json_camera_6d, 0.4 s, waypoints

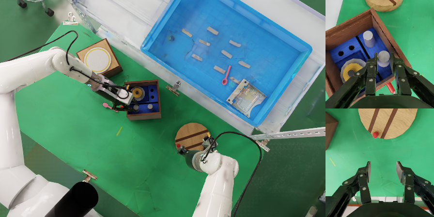R 88 202 1331, -20 7 98, 66 75 7, 49. L -123 -7 1407, 55 39 74, -43 89 -15, 24. Camera 1539, 0 -16 -99
{"right": {"position": [0.088, 0.202, 1.331], "rotation": [0.725, -0.661, 0.195, 0.661, 0.747, 0.075], "gripper": 0.049}, "left": {"position": [-0.123, -0.007, 1.407], "rotation": [0.715, 0.239, -0.657, -0.434, 0.889, -0.148], "gripper": 0.024}}

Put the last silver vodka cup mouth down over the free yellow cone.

{"right": {"position": [0.091, 0.206, 1.335], "rotation": [0.719, -0.667, 0.196, 0.667, 0.742, 0.075], "gripper": 0.050}, "left": {"position": [-0.121, -0.008, 1.409], "rotation": [0.714, 0.235, -0.659, -0.429, 0.892, -0.146], "gripper": 0.011}}
